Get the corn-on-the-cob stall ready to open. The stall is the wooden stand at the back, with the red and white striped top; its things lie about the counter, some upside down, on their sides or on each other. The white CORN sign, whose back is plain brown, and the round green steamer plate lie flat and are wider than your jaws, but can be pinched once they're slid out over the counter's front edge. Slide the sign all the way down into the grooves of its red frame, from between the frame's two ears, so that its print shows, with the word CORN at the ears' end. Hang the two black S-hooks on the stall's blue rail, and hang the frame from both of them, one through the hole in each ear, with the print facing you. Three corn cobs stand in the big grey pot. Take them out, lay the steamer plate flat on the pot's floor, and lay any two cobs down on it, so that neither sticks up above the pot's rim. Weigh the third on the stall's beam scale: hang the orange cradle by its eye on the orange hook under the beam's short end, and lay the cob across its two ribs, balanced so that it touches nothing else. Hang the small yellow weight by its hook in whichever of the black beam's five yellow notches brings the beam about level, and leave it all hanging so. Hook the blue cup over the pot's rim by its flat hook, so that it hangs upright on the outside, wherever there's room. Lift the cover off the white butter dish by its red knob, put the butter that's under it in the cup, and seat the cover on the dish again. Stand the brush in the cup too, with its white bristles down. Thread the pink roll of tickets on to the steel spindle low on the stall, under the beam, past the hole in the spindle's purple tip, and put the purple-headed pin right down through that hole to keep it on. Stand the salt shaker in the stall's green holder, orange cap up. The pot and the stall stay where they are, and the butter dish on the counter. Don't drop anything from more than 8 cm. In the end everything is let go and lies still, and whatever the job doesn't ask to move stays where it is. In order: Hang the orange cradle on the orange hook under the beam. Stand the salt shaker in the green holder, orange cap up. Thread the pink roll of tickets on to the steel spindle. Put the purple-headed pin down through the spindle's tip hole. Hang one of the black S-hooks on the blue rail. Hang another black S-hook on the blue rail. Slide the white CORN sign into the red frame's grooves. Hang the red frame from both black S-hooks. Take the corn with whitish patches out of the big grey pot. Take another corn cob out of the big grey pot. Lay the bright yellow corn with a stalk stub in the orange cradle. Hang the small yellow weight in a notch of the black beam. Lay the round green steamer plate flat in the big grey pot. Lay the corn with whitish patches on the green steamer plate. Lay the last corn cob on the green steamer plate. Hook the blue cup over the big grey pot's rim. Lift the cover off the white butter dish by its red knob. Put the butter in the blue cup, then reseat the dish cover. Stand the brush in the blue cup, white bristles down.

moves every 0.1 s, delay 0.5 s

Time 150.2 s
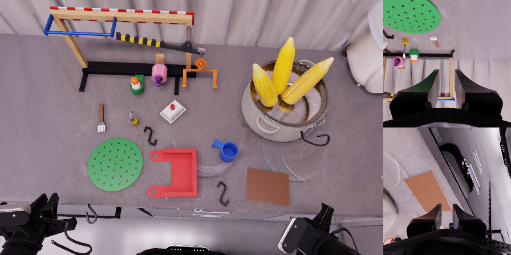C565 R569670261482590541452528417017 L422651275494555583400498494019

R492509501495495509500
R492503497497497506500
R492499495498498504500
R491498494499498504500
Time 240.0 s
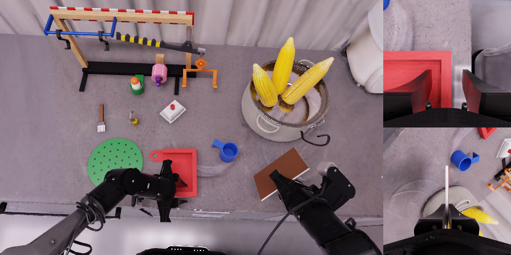C565 R555644281495576565429452551004 L498687283556583500499501400040

L500507498
L500506498
L500505498500501501461
L501503499500501501461
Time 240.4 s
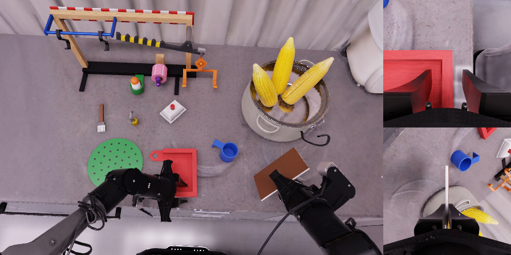C565 R555644281495576565429452551004 L498688283557582500499501400040

L501502499500501501476
L501501499500501501487
L501501499500500501487
L501500499500500500487
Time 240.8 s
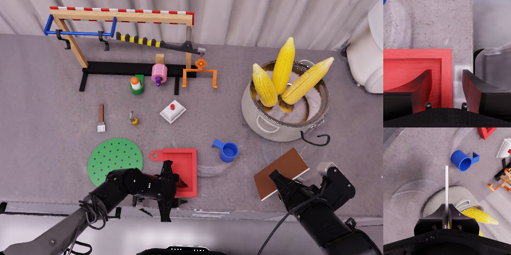C565 R555644281495576565429452551004 L498689283556583500499500400025

hold
hold
hold
hold
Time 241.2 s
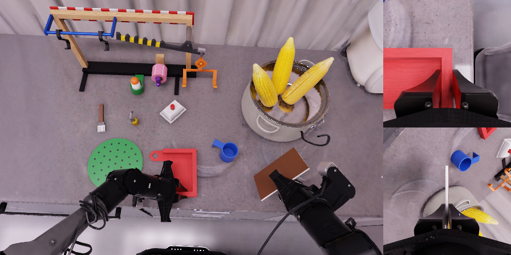C565 R555644281495576565429452551004 L498689283556583500499500400014

L500496500
L500491500
L500484501
L500477502
L500473503503500498490
L500470505505500498490
L500470517517505497490
L499472527528509497490
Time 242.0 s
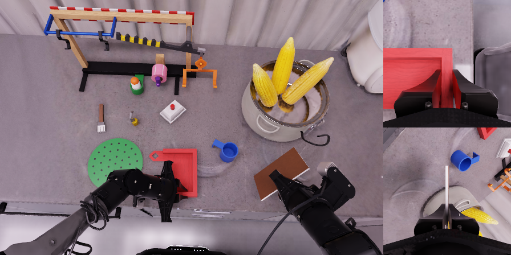C565 R555644281495576565429452551004 L498689283555583500500500400014

L497475537538512499490
L493477544544512501490
L489478545546510505490
L485476546546509507490
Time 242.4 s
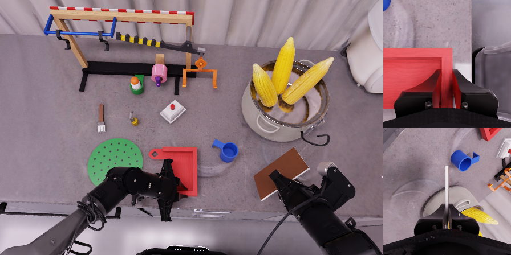C565 R555644281495576565429452551004 L498685283555584501499502400014

L481473546546508510490
L478470545547508513490
R489496503497506513498 L475467545547506517490
R478492506494513526498 L473464545547505519490
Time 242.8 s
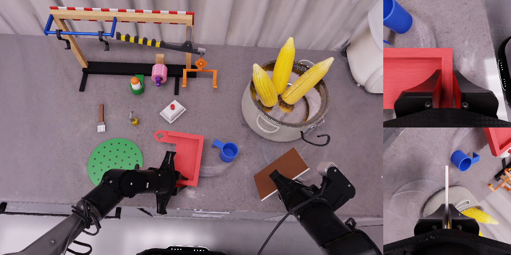C565 R555644281495576565429452551004 L498681292556580520483535408014

R469486510492518536498 L474461546546504522490
R465482513491520542498 L477458545547505525490
R464476515491521544498 L481455545546504528490
R464472516490521545498 L484454545546502530490
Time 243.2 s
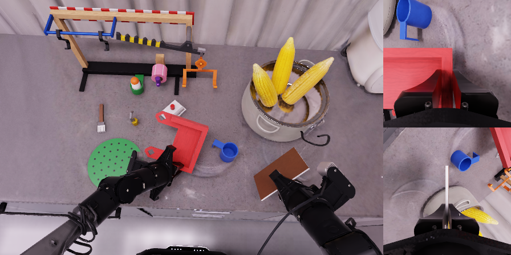C565 R555644281495576564429452551004 L495678303554572545465567434014

R460468521490519545498 L485456545544500533490
R456465526489518546498 L485454545543498534490
R450469533491513540498 L486449542542497536490
R448474537493508534498 L487447538541495537490
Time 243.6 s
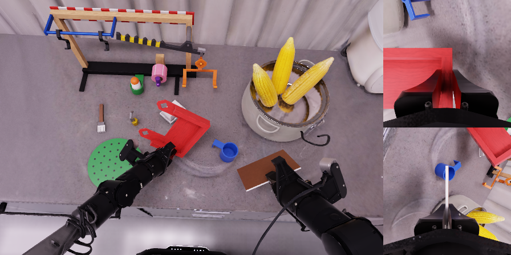C565 R546641284480577561461437567004 L490672313546559567444577470014

R450482535496503526498 L487449533538494539490
R452487530497501521498 L487452529536493541490
R459489525499500516498 L487454525534492543490
R466488522500500514498 L487455521532491544490
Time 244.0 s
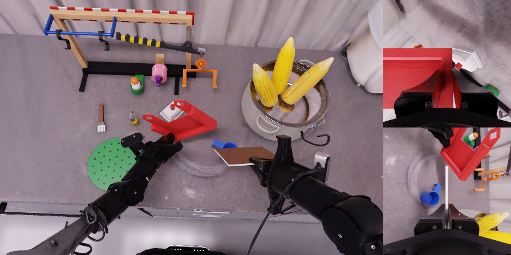C565 R534634293461571559506438578004 L489668323535544583420560501014

R476485520501500511498 L487455517530490545490
R484482518502500509498 L488454514528489545490
R490477511504500509498 L491456509524490539490
R494471504506500509498 L494459504521492533490
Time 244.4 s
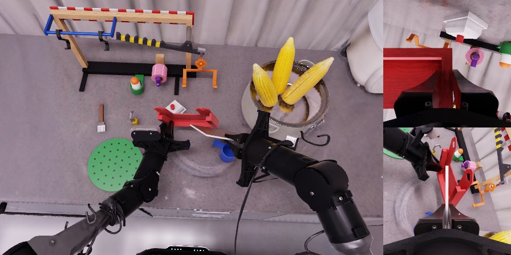C565 R521634306450565557524447581004 L488665331521529593403520516014

R496467500507500509498 L496463501517495521490
R497466499507500508498 L497463501514498512490
R498471497505500508498 L496459502514498504490
R498473495504500507498 L494457502515498501490
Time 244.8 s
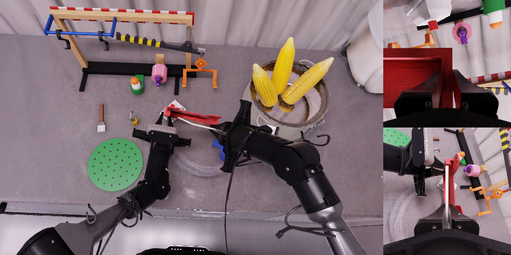C565 R514640314448567554525452584004 L486664337506514599405471510014

R498476495504500506498 L495457502515498501490
R499481497504500504498 L495457502514498501490
R500489499502500503498 L496462501512499501490
R500497500 L496470500510499501490
